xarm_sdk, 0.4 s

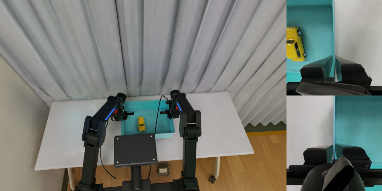R 422 -234 90, -6 10 -99, -1 99 10, 3. L 420 90 96, -2 -10 -100, -1 100 -10, 3. Camera -81 -19 1134, 56 -3 -83, -5 -100 0
right.set_servo_cartesian([422.4, -233.8, 90.1, 174.1, -3.3, -179.1])
right.set_gripper_position(28)
left.set_servo_cartesian([420.1, 90.3, 96.3, -174.5, -1.3, -179.7])
left.set_gripper_position(28)

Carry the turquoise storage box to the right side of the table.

right.set_servo_cartesian([424.0, -254.7, 84.4, 173.6, -1.8, -179.0])
right.set_gripper_position(0)
left.set_servo_cartesian([418.3, 68.8, 86.4, -174.3, -1.6, -178.9])
left.set_gripper_position(0)
